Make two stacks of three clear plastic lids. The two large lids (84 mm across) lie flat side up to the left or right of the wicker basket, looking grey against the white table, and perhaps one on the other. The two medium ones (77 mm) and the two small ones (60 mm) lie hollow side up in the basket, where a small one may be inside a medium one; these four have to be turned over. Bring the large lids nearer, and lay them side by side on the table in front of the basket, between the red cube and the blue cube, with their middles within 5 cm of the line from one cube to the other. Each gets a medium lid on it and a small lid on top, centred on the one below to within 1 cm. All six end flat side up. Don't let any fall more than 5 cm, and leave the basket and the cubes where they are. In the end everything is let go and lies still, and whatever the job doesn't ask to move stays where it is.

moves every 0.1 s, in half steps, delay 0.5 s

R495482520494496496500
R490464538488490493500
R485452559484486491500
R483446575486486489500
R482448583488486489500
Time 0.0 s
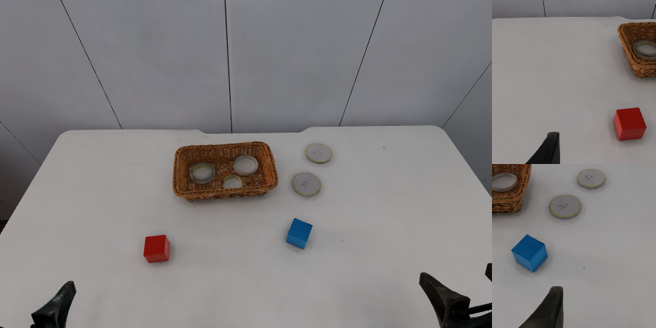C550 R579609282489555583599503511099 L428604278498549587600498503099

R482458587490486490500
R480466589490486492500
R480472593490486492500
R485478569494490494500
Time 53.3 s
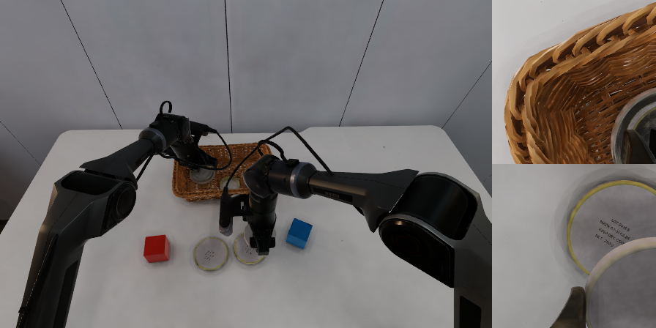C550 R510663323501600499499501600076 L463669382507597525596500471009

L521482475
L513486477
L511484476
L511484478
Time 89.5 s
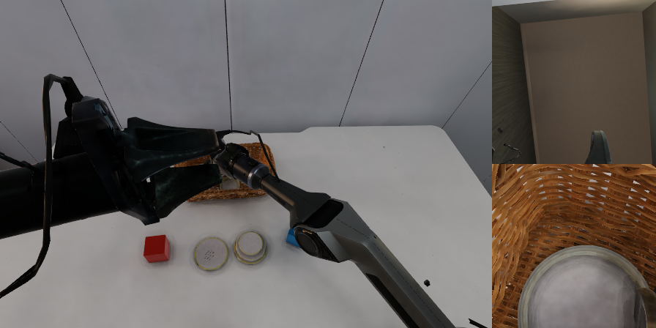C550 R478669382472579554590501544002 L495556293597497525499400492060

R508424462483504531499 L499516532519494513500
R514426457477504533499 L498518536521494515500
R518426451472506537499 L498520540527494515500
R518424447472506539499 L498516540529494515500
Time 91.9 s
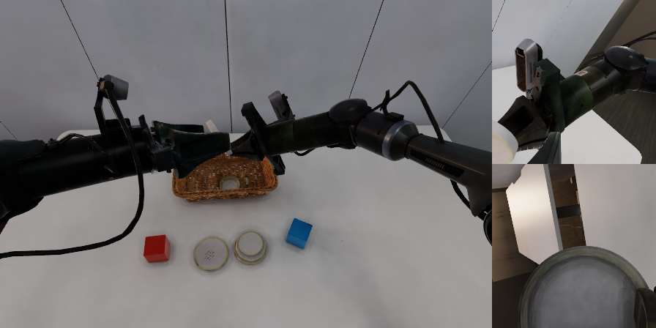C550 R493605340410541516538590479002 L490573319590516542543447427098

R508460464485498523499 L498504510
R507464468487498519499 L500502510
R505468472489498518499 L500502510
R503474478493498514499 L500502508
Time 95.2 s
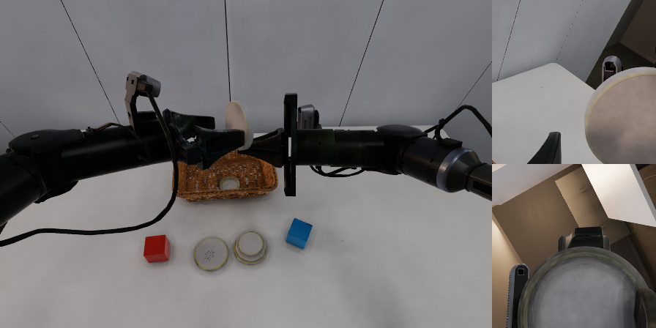C550 R498587325402512512505588452002 L495579329588519544548455424098

L514496501
L510496498
L506494496
L506496496
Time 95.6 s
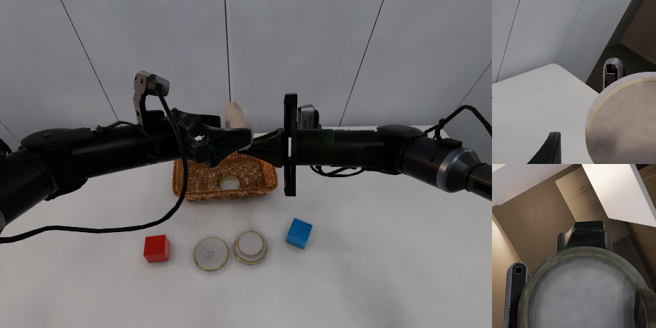C550 R498587325402512512505588452002 L497579330588519544548455424098

L506496496
L506496496
L504496496
hold
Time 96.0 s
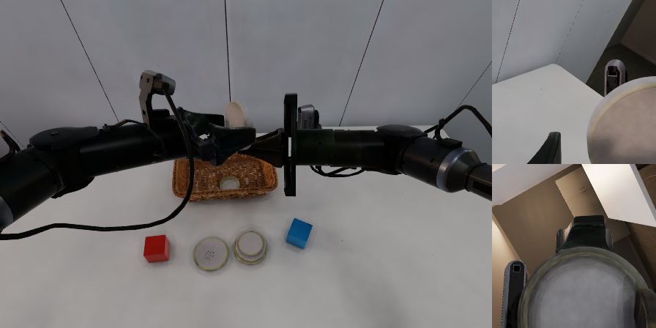C550 R498587325402512512505588452002 L498579330588519544548455424098

hold
L500500498498500498468
L500500498498500498468
L500500498500500500481
L498500500500500500491
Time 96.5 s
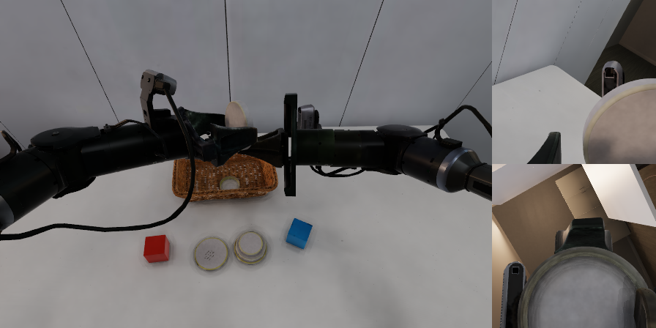C550 R498587325402512512505588452002 L499579330588519544547456424098

L498502500500500500491
L498502500500500500491
hold
hold
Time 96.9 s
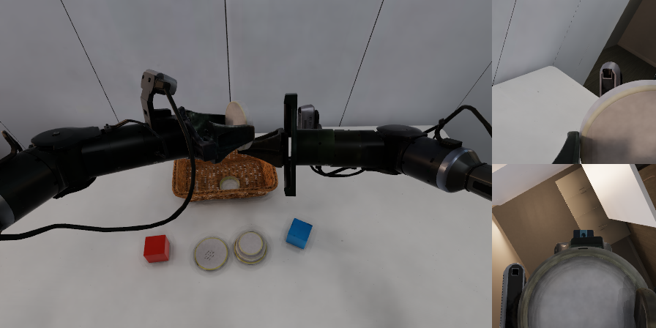C550 R498588326402512513505588452002 L499578330588518543547456424076

hold
hold
R500498500500500500514
R500500500500500500513
R500500500500500500509
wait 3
R516510511502498496500 L488506491498502504490
R531518521504496494500 L475512483498502506490
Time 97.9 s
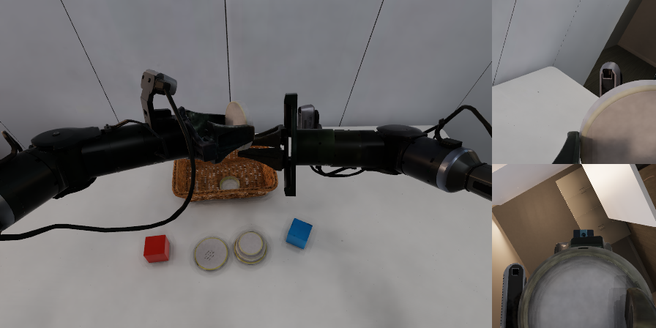C550 R498587326402512513504588452013 L499579330588518543547456423076

R521538525513490483500 L479538479495508516490
R503554524519484473500 L491558476493512526490
R489566522525478467500 L503576476493516532490
R483570517526476465500 L507590480490516536490
R485552511519482475500 L507570488491512526490
R486552509519482475507 L507572486491514526490
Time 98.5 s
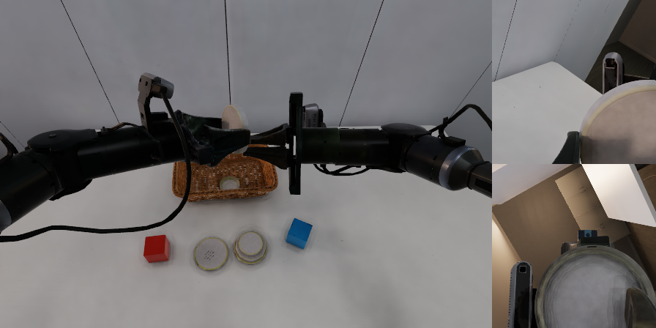C550 R502589328402513512506588453013 L496581329588522542547456424076

R483556513523480471507 L507578484491514530490
R485546511519484477500 L507562486493512524490
R487554515521482475500 L505566486493514526490
R487562521523480471500 L501572488495514530490
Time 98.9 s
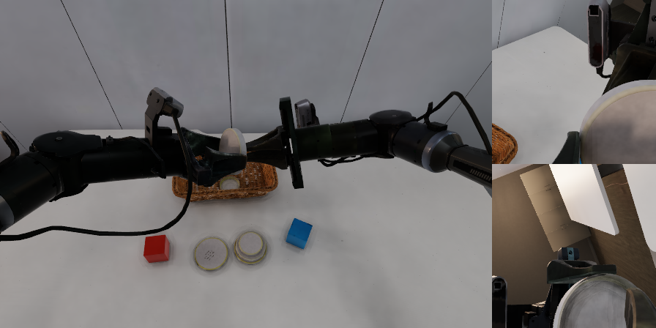C550 R501599331404528503526590466013 L496593326586538535548462421076

R489548520519484477500 L500554490495512524490
R491554520521484475500 L496558490497512526490
R493560524525482473500 L494564490497514528490
R493570532531478467500 L491576488497518534490
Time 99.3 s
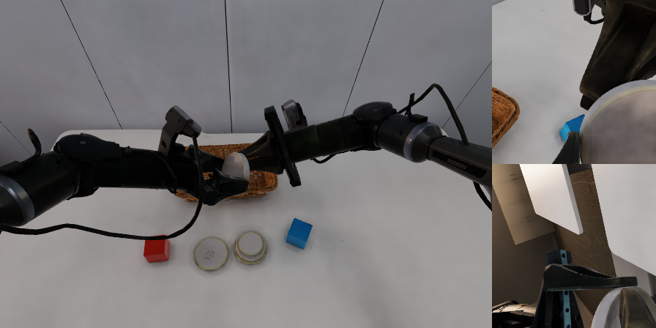C550 R499606332408539498539589477019 L497604323582550527548464420076

R494576538534478465500 L487582487498518538490
R496576544534478465500 L483580487498518538490
R498574548534478465500 L480578489500518538490
R500572550536478466500 L476576495502518538490
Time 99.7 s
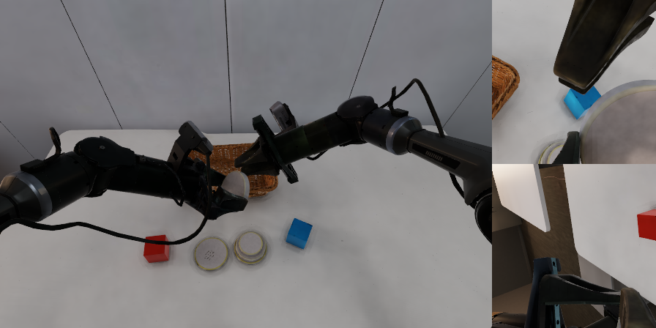C550 R498615335416553492554584493019 L496616320575564517546469417076

R500572552536478466500 L472572497502518538490
R500570554536478466500 L470568501504520538490
R501568558538478466500 L470566503504520536490
R501564560537478468500 L468564505506520536490
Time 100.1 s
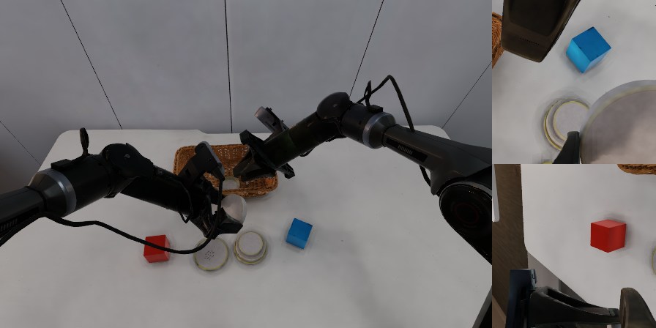C550 R498626340426566490566575511019 L493628316563577508542474413076

R501560562537478468500 L468562507506520536490
R501556564537478468500 L466558511508522536490
R501554564539478468500 L465554515511522534490
R503550566539478470500 L467550517513522535490
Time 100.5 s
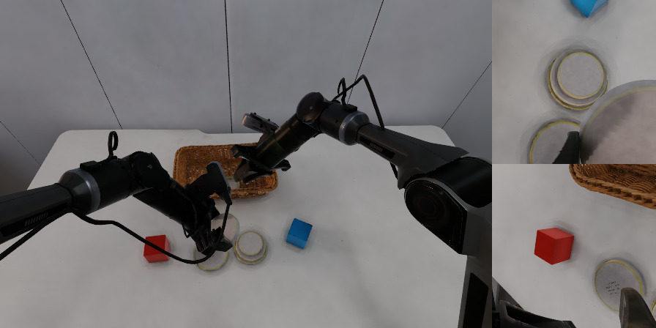C550 R498637346441580493575558532019 L488640314546589500535481408076

R501544562537480472500 L471544519513520531490
R500530552529484479500 L481532519511516523490
R496522546527486483500 L485524519511514519490
R494516542525488485500 L489518522509512514490
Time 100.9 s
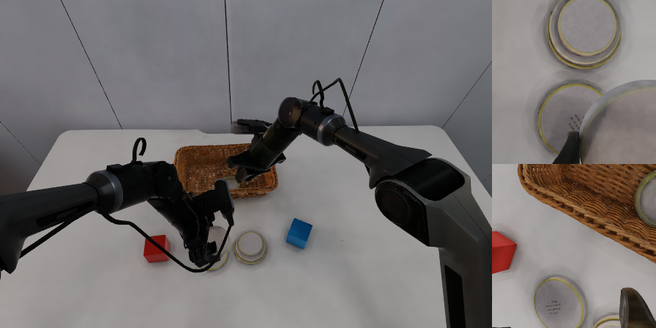C550 R500647354456590500578538550019 L482651312527596495526488404076

R494514540523490487500 L491516522509510512490
R494512536521490489500 L493514520510510510490
R495506530516494493500 L499508516508506506490
R493506528516494493500 L501508518508506506490
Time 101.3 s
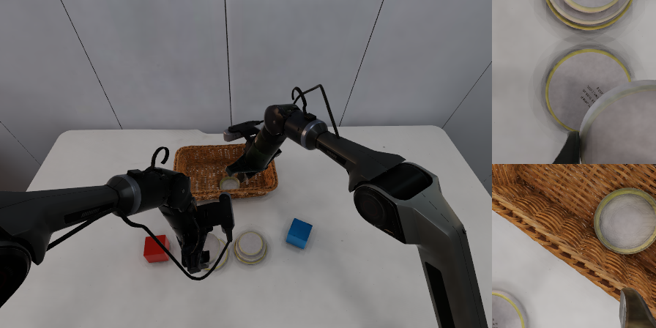C550 R501654361468594509575520563019 L476657313511599495516494401076

R491504528516494493500 L499508518508506506490
R491506528518492493500 L497510518510508508490
R493506528518492493500 L497510518510508508490
R493504526514494495500 L499508518508506504490
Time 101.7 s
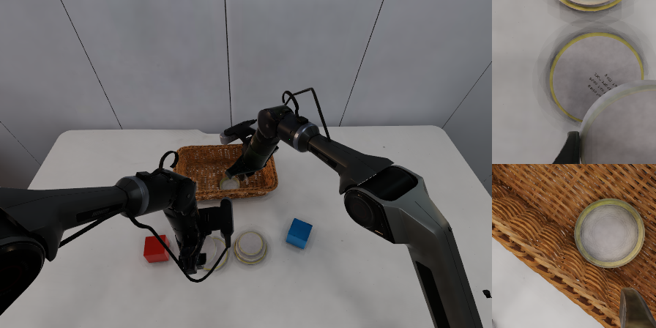C550 R501657364473595513573512567019 L474659313505600496511495401076

R491500522512496497500 L503504516508504502490
R491496518510498498500 L505502514506502500490
R491496512508498498500 L507500514506502500490
R491496512508498500500 L507500514506500500490
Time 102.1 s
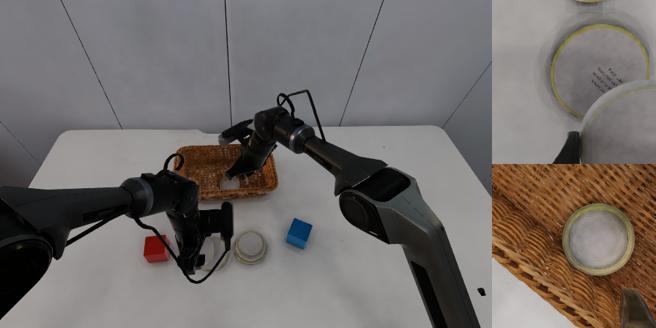C550 R501658367476596516571506570019 L473661314501600497508497400076

R492498510506498500500 L507500514506500498490
R494498508 L505498512
R496498508 L504498508
R496498506 L502500504
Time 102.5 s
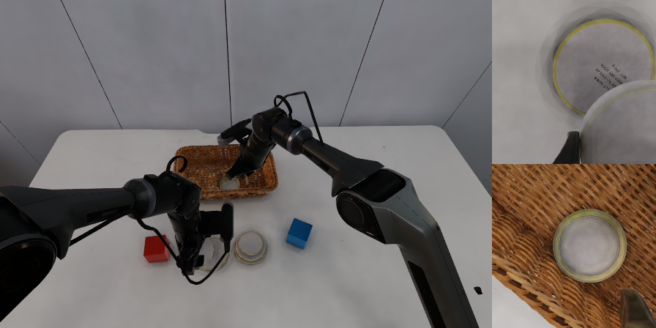C550 R501658368477596518571503571019 L472662314500600497507497400076

R498498504
hold
hold
hold
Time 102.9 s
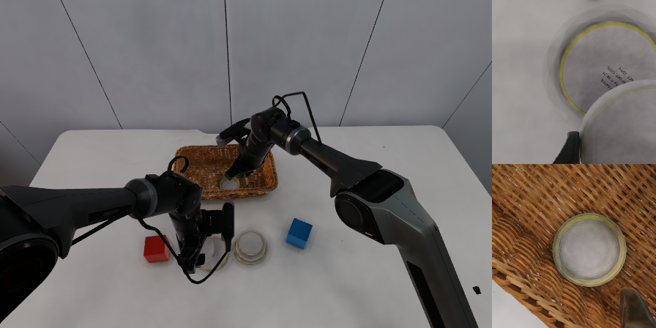C550 R501658369478595520570502571019 L473662315500600500507500400076

R490518510500510500500 L516520507
R479532515500520500500 L528538511
R475540517498524500500 L533546513
R479538511498522500500 L530538509
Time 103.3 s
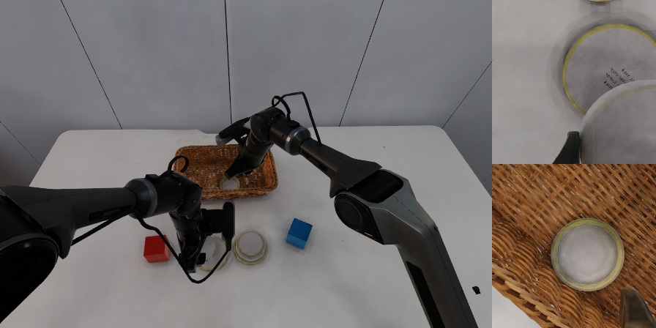C550 R500658369477595521570501571019 L473662316500600500507500400076

R492534504496514500500 L518530507
R502530498496508500500 L508524504
R504526498 L502520502
R504522500 L502516500
R506524500 L500514500
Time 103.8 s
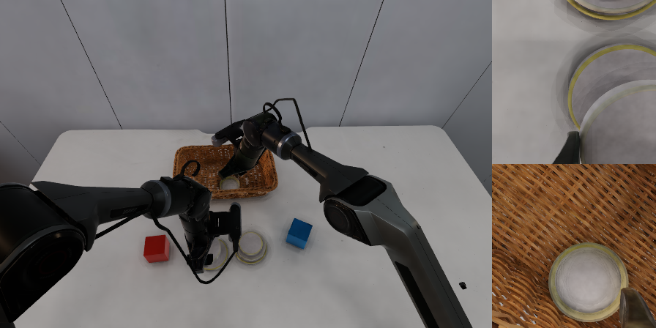C550 R496664373479595524576500565019 L478668317500600500507500400076

R506528498 L500512498
R508528496 L498514498
R508528496 L498514496
R508524496 L498512496
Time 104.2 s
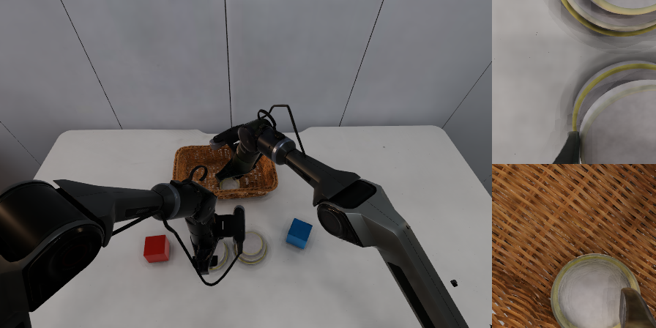C550 R495667373479595525578501563019 L479672318500600500507500400076

R508518498 L498508496
R508512498 L496504494
R508510498 L496502494
R508510498 L496502494
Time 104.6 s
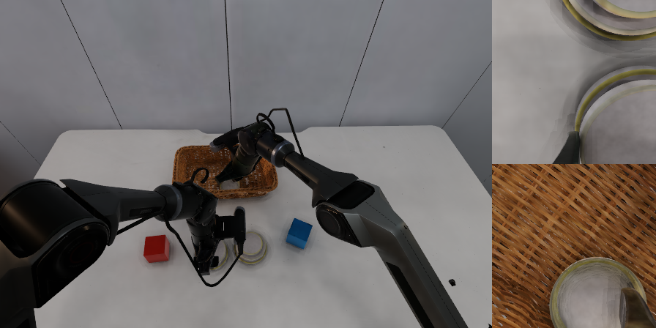C550 R495670373479595525578501563019 L479674318501600500507500400076

R508508498 L496502494
R508508498 L496502494
R508506500 L496502496
R506504500
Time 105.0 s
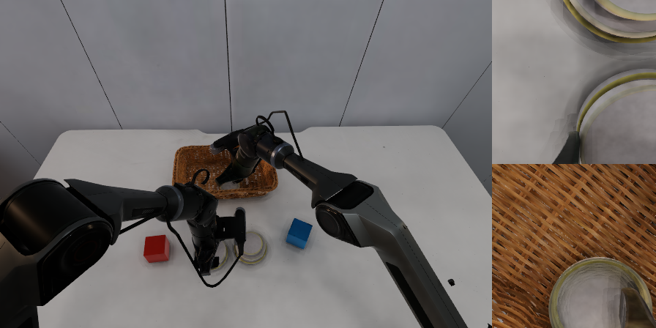C550 R495671372479595524578501563019 L479674319501600501507501400076

hold
hold
hold
hold
hold
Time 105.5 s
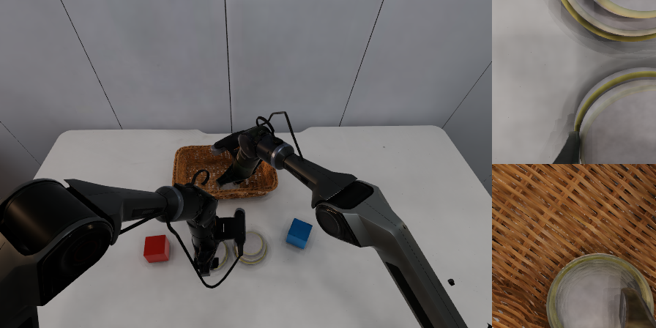C550 R496672372480595524578501562019 L479674318500600500507500400076

L500498500
L500496500
hold
hold
R498498500500500500481 L502498500500500500517
R500498500500500500481 L502498502500500500517
R500498500500500500493 L502496502500500500512
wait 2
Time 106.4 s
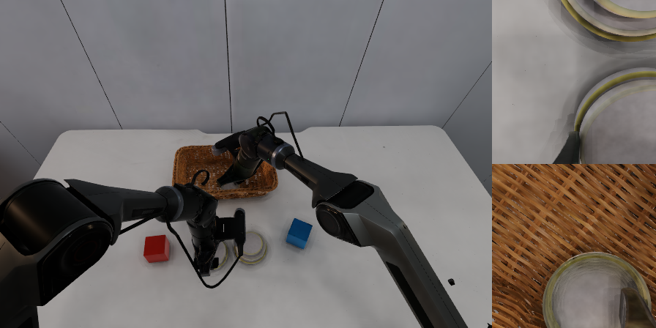C550 R496672372480595524579501562019 L479674318500600500507500400076

hold
hold
L502470502
L502444502
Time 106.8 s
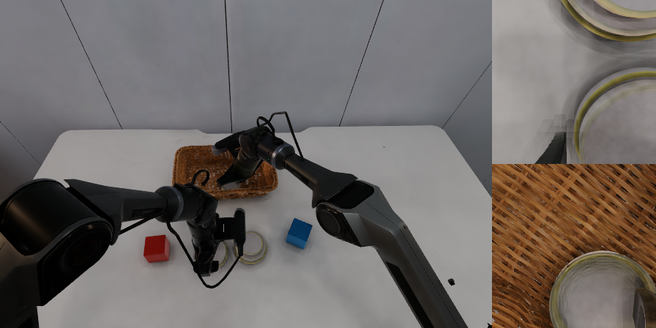C550 R496672372480595524579501562003 L479674318500600500507500400092

R500486500 L506420496500494492500
R500472500504500502498 L510410492499490484500
R500466500 L513418489497488480500
R500434500506500506498 L519416481493484472500
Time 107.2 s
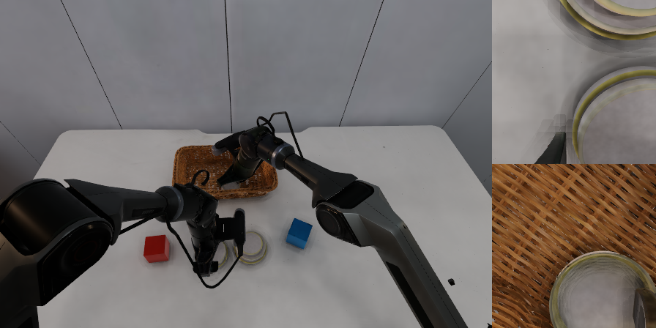C550 R496672372480595524579501562003 L479674318500600500507500400092

R498408500510500508498 L521410477491480466500
R493386476501502518498 L525406473490478460489
R486376455493504528498 L527406469490480456489
R479382431482506535498 L529408469492482454494
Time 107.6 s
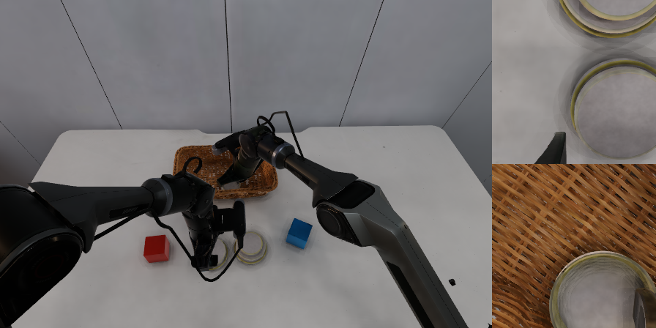C550 R497670372480595524579501562003 L480661317506600500510499401092

R478392419476508539498 L529406469494482454500
R480404411472508541498 L529404473496484454500
R480408407470508541498 L527400475496486454500
R482406407470508543498 L527398477498486452500
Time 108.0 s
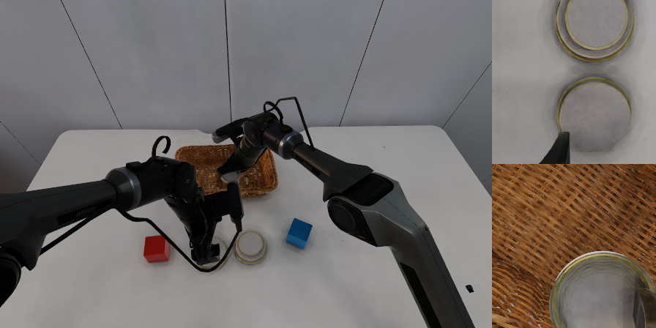C550 R496654370473593526579505561003 L485645314526597498521493402082

R484404409472508543498 L525396477500488452500
R488402409472508543498 L523392477504488450500
R490400411472510543498 L521390477504490450500
R492400412474510543498 L517388477506490450500
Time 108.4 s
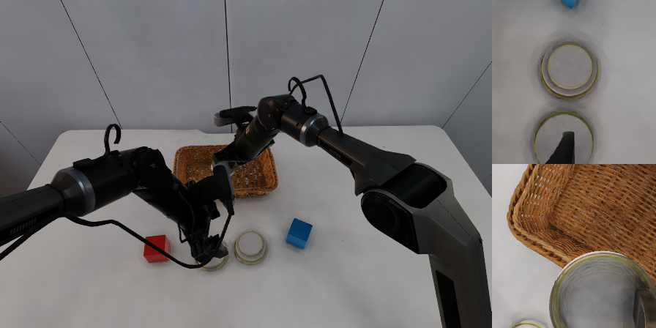C550 R493637357455588516579530554003 L490629310549587500527485405082

R496400412474510543498 L513388477508492452500
R500402414474510543498 L509386476510492452500
R502402416474510543498 L505386474512492452500
R506402418474510543498 L501384474514492453500
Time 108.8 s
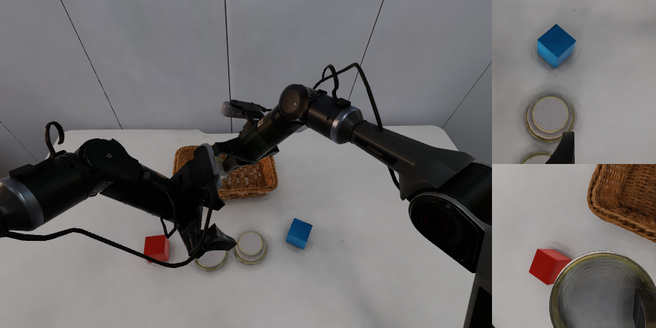C550 R491621342437578506572555542003 L494612306570571506528480406082

R509404420476510543498 L497384472514494453500
R513408421476512543498 L491386470516494453500
R517410423476512543498 L487388467516494453500
R523414427474512543498 L485398469516494457500
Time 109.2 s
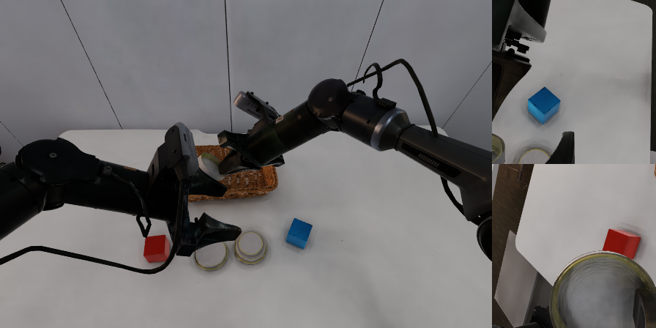C550 R490605327422562500560575528003 L496594302585550513527478406082

R525416431474512545498 L485408471516496463500
R529424437476510541498 L487428477513496471500
R526434445480510537498 L489448483509496476500
R524448457485508531498 L490466490507496482500
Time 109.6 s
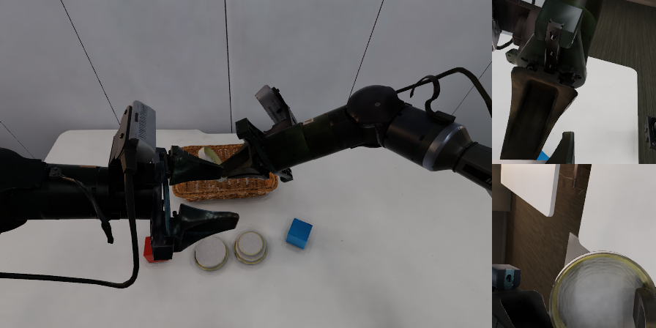C550 R493588312409541499540591510003 L495573297595523520525481405082

R519460467487508525498 L492480496503498488500
R519468477489506522498 L494490500502498494500
R517474481491506518498 L496496502
R515478483493504516498 L496496504
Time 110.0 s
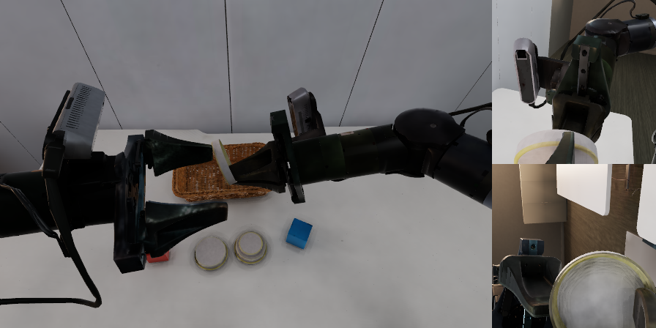C550 R497577303403523501523597497003 L494562293597508522523484404082

R511482486495502512498 L498498504
R508484490496502510498 L498498504
R508486490496502510498
R511486488493502512498
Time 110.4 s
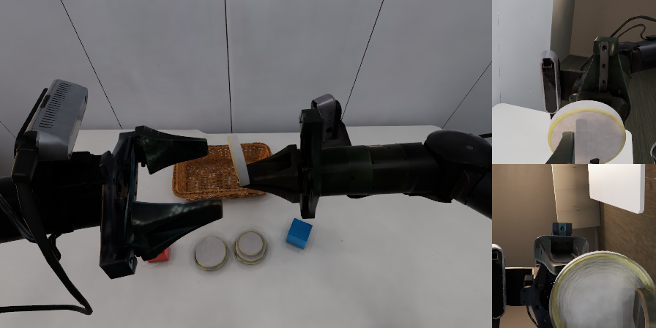C550 R500572299401511504511599490003 L493560292597504523523485404082

R511486486493502512498
R508488490496502510498
R504492492498502506498
R502494496
